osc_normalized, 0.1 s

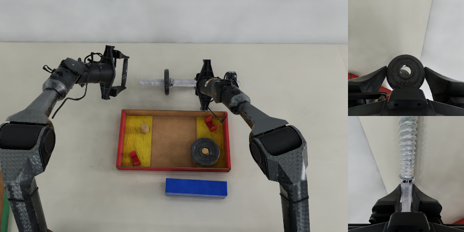R 544 -87 33, 57 26 -78, -81 1 -59, 24. L 541 169 95, 49 -51 -71, 77 -12 62, 94. Camera 11 0 909, 42 0 -91, 2 -100 1

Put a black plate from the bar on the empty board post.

[0.000, 0.000, 0.000, 0.000, 0.000, 0.000, 1.00, -0.057, -0.026, 0.033, 0.125, -0.102, -0.056, -0.05]
